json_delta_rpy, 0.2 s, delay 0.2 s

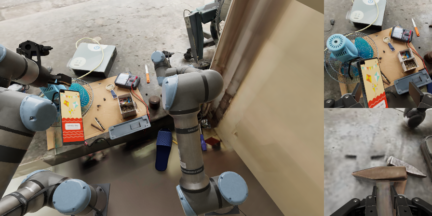R 804 -129 44, 44 -29 -85, -16 -96 24, 29. L 376 361 422, 48 0 -88, -1 -100 0, 87. Camera -112 -30 938, 57 -3 -82, -5 -100 0

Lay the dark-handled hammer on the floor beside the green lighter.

{"right": {"position": {"x": -0.1, "y": -0.3, "z": -0.3}, "grip": 0.01}}
